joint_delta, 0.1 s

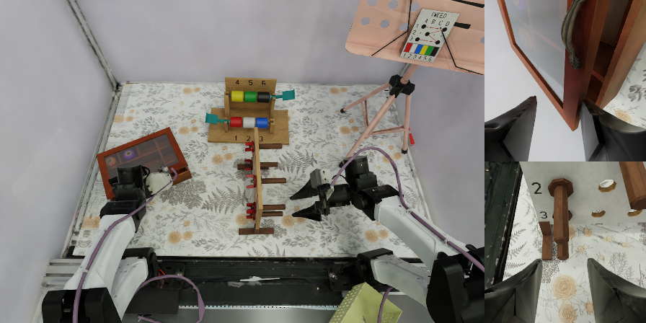R joints 13 65 29 -20 -71 -53, 171 -106 132, -3 96 -27, 100 3 -1, 45. L joints 4 51 22 -16 -18 72, 243 407 96, 65 35 -68, -59 -33 -74, 46. Camera -125 44 896, 50 0 -87, 1 -100 1

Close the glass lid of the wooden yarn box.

R500500500500500500499 L469442473413464460500
